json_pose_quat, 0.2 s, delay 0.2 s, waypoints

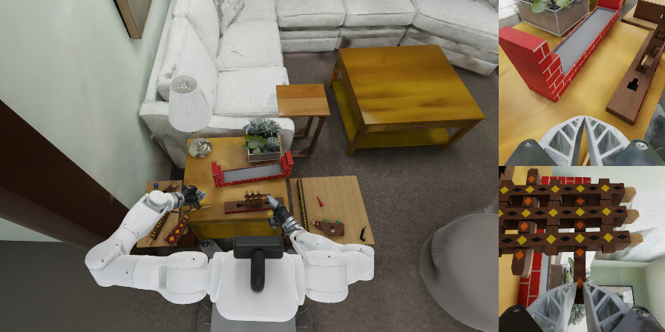R 436 -85 129, 83 56 0, 0 0 100, 12. L 439 252 150, 45 -58 -68, -79 -62 1, 0. Camera -98 8 1389, 50 1 -87, 0 -100 -1
{"right": {"position": [0.436, -0.085, 0.129], "rotation": [0.333, 0.333, 0.625, 0.623], "gripper": 0.012}, "left": {"position": [0.439, 0.252, 0.150], "rotation": [0.179, 0.825, -0.400, 0.358], "gripper": 0.000}}

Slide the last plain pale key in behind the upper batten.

{"right": {"position": [0.438, -0.085, 0.130], "rotation": [0.331, 0.334, 0.622, 0.626], "gripper": 0.009}, "left": {"rotation": [0.177, 0.825, -0.399, 0.358]}}
